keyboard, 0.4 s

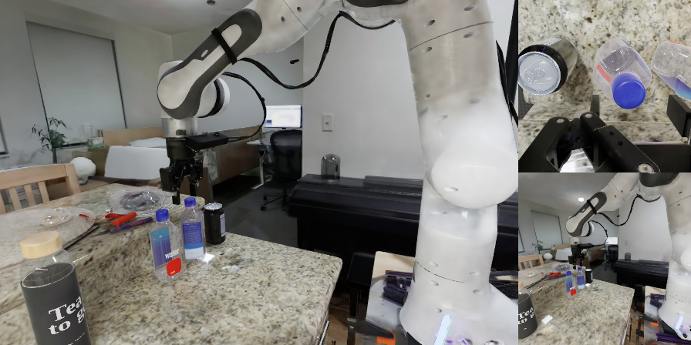R -207 237 699, -1 100 1, -43 1 -90, 66. Camera 420, -1 24 97, 100 2 0

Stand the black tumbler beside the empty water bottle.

> a40 r55 s84
